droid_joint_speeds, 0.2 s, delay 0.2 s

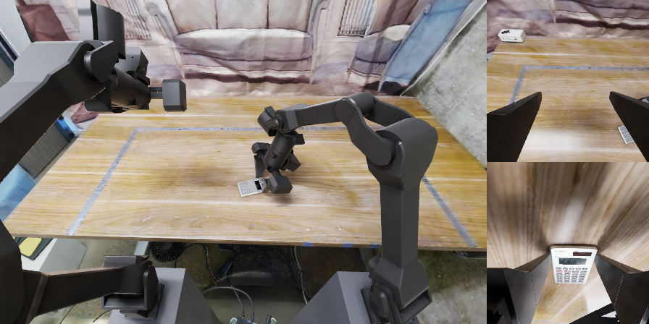R joints 28 119 82 -49 -20 102, 322 -9 15, -10 33 -94, -96 -29 0, 53. L joints 1 70 73 -45 0 -1, 348 253 278, 75 1 -66, 2 -100 1, 86. Camera -97 27 547, 69 3 -72, 2 -100 -2

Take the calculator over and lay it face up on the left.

[-0.01, -0.13, 0.32, -0.44, 0.00, -0.01, 0.46, 0.00, 0.00, 0.00, 0.00, 0.00, 0.00, 0.00]
